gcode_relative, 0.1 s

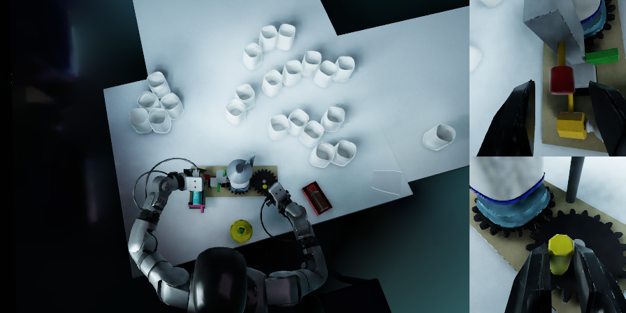R 333 -136 47, 67 58 -46, 66 -75 1, 17. L 361 94 109, 32 -70 -63, -89 -1 -45, 42. Camera 77 -22 1150, 33 0 -94, -1 -100 0

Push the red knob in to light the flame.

T1 G91 G1 X0.0 Y0.0 Z0.0 A0.0 B0.0 C0.0 S0.0
T2 G91 G1 X1.3 Y-2.6 Z-2.5 A0.0 B0.0 C0.0 S41.9
